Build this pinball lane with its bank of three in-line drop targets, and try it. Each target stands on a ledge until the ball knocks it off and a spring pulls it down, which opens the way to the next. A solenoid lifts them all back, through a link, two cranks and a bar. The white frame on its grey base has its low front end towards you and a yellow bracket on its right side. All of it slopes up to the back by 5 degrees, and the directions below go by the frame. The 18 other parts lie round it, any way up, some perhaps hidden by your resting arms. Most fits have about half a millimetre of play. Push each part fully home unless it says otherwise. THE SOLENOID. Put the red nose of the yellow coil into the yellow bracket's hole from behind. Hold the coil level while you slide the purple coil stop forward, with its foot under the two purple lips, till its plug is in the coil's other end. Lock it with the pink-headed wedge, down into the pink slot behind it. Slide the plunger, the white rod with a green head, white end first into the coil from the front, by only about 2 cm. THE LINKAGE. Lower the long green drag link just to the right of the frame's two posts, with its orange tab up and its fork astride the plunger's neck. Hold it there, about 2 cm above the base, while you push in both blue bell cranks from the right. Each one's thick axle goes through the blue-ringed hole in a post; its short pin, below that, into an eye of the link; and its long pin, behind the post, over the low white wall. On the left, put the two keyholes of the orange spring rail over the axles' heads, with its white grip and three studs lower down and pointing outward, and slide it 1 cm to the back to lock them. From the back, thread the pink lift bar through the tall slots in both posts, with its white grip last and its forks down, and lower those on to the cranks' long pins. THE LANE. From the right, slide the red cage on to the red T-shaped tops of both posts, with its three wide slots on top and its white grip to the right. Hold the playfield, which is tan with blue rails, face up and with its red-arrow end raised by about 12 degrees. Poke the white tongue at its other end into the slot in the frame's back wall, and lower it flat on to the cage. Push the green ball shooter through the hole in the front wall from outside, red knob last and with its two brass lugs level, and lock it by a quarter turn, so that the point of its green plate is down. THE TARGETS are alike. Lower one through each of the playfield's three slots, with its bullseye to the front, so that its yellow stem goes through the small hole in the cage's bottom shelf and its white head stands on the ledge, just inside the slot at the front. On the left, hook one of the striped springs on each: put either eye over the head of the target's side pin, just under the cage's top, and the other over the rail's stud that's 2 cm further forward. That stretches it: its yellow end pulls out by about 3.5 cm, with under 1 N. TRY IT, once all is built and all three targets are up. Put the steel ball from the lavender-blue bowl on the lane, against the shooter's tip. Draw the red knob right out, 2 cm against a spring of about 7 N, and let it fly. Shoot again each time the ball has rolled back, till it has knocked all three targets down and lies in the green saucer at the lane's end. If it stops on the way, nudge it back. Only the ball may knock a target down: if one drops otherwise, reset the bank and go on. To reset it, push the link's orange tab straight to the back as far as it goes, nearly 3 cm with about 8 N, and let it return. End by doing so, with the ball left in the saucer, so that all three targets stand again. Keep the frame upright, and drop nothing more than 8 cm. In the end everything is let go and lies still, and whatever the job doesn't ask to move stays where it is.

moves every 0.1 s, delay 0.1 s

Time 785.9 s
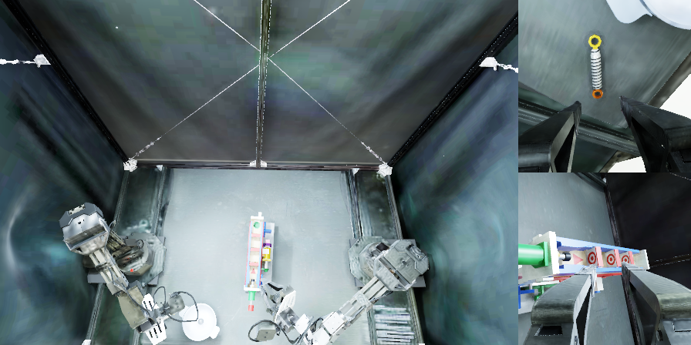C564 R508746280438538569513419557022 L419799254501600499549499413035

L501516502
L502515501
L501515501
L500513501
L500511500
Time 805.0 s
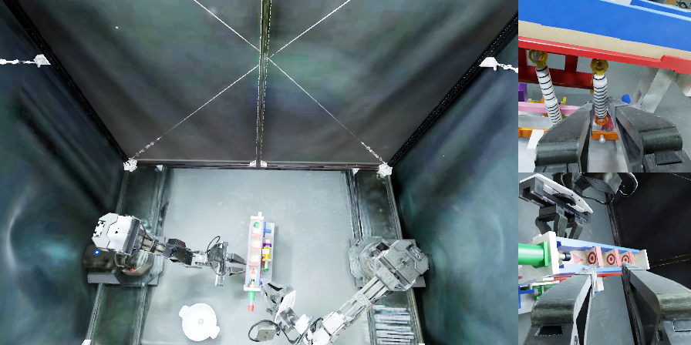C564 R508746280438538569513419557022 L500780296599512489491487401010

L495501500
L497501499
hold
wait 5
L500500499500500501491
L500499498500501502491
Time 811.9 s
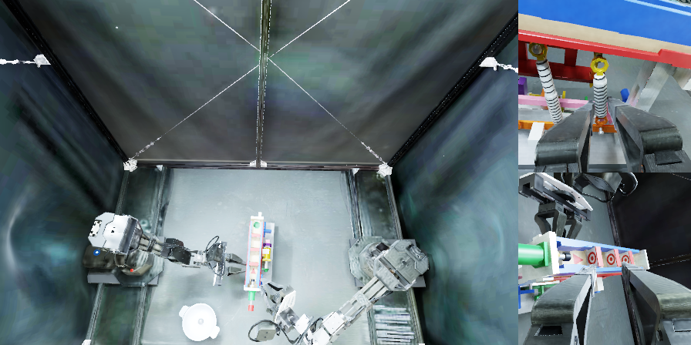C564 R508746280438538569513419557022 L499780296598515489491486401010

L502500500
L502500500
L502500500
L502500500
L502500500
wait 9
L501499500
L502499501
L502500500500500499491
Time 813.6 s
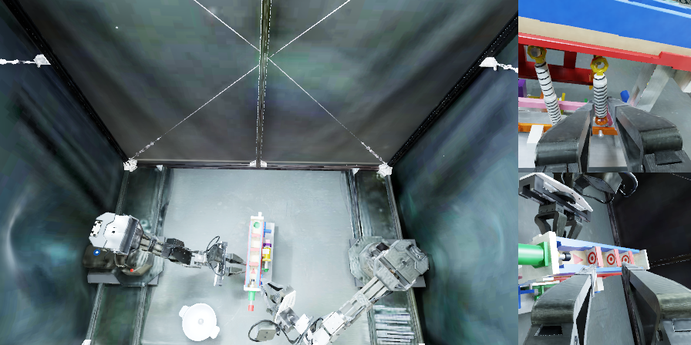C564 R508746280438538569513419557022 L500780296598514489491486401010

L502501500
hold
hold
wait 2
L501499501500499499491
L502499502
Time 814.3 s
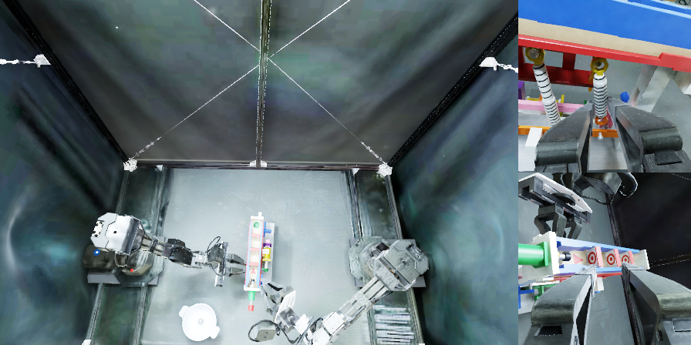C564 R508746280438538569513419557022 L501780296599513489491486401010

L503500501
L503500501
L503500500
L503499500
L502500500
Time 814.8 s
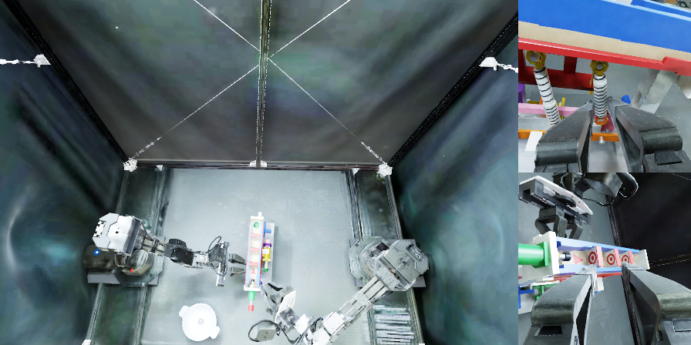C564 R508746280438538569513419557022 L502780296599512489491486401010

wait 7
L501500500
L502501500
L501502499501500501491
L500503499
L497503499502501505491
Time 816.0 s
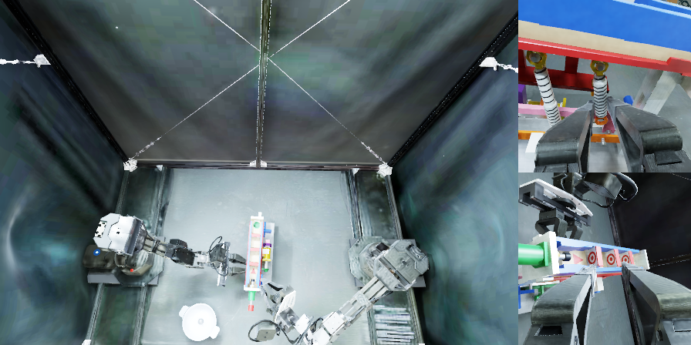C564 R508746280438538569513419557022 L502780296599513490492487401010

L494504498503501508491
L493503498503502510491
L492503498502502511491
L493505499501502509491
L494505498501501507491
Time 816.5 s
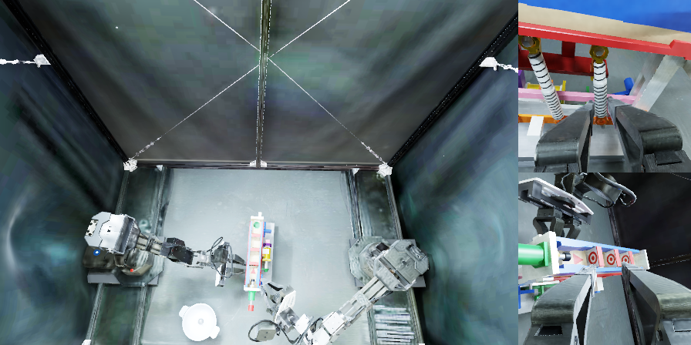C564 R508746280438538569513419557022 L500784296596527489492489401010

L496506498500500503491
L497505498
L497506498
L497510497500501499491
L497512498500501498491
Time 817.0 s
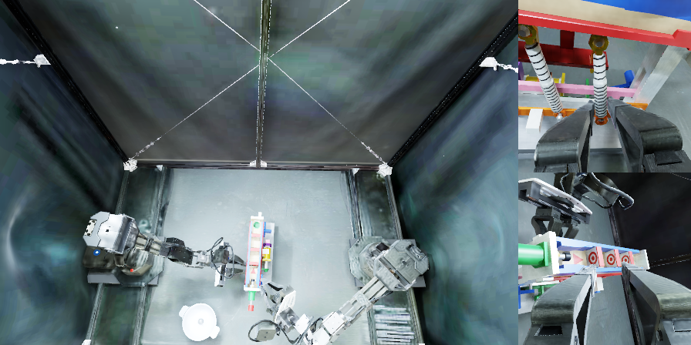C564 R508746280438538569513419557022 L500785296595529489492489401010

L495512497
L495509498
L494508498
L495506498
L494506498
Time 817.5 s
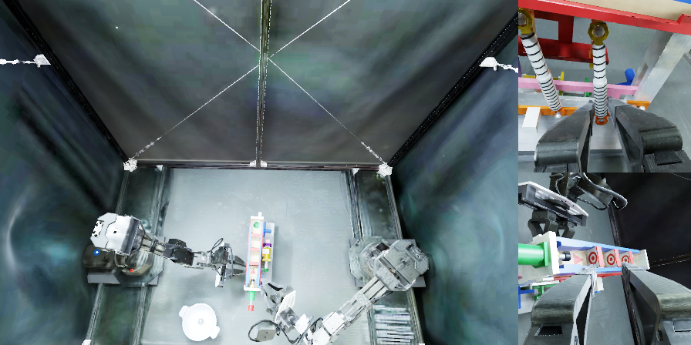C564 R508746280438538569513419557022 L500787295596527489491489401010

L494506498
L494506498
L495506498
L495506498
L495505498
L495505498
L494506498
L495506498
L495505498
L494506498
L495505498
L495505498
L494506498
L495505498
L495505498
L495505498
L495505498
L495505498
L495505498
L496504498
L496504498
L496504498
L496504498
L496504498
L496504498
L496504498
L496504498
L496504498
L496504498
L496504498
L496504498
L497503499
L499502499
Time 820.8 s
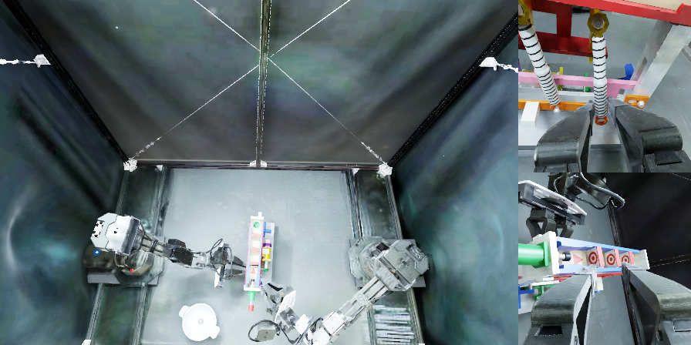C564 R508746280438538569513419557022 L499788295595528489491489401010

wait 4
L499500499499500498491
L499500499500500496491
L499499499500499494491
L499499499500499494491
L502499498500500495491
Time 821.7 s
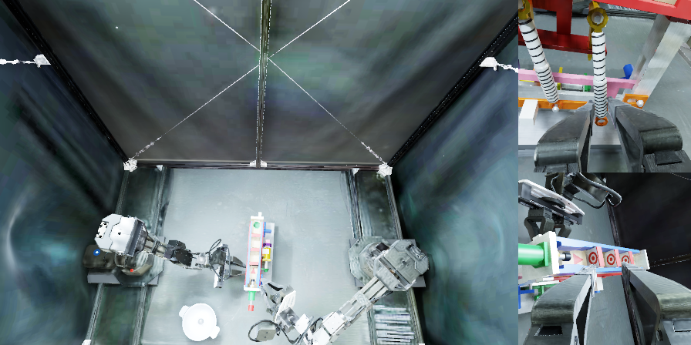C564 R508746280438538569513419557022 L499788295597523489492488401010

L505500499501500497491
L504499499
L504498499
L504496500
L504496500
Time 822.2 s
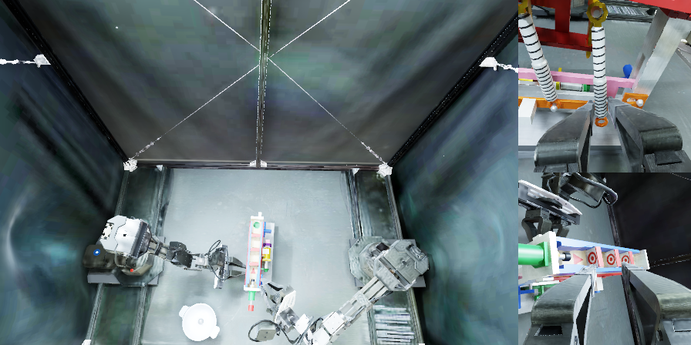C564 R508746280438538569513419557022 L499789295597521489491489401010

L504496500
L504496500
L504496500
L503497500
L503497500
L503497500
L503497500
L503497500
L503498500
L503498500
L502498500
L502498500
L502498500
L502498500
L502498500
L502498500
L502498500
L502498500
L502498500
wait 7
L502499500500500498491
L505499500500500495491
L506500500499500494491
L506499500499499493491
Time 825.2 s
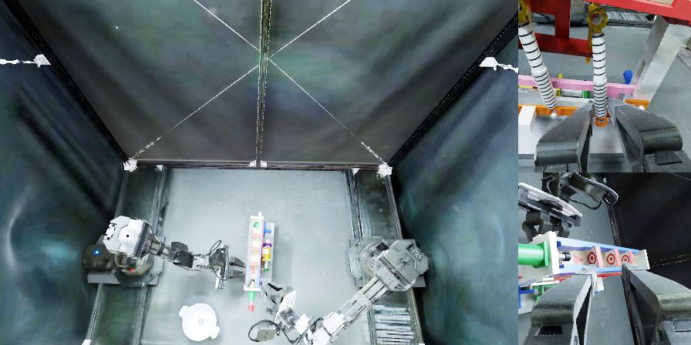C564 R508746280438538569513419557022 L500788295598517490491489401010

L504499499499500496491
L503498500
L501498499
hold
L501498500
L501498500
hold
L501498500
L501498500
L501498500
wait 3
L501498500500499497491
L502497501500499494491
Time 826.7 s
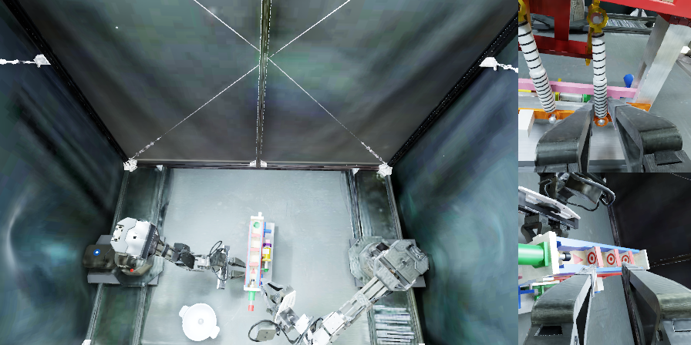C564 R508746280438538569513419557022 L502788294599513489491489401010

L501498500500499495491
hold
hold
hold
hold
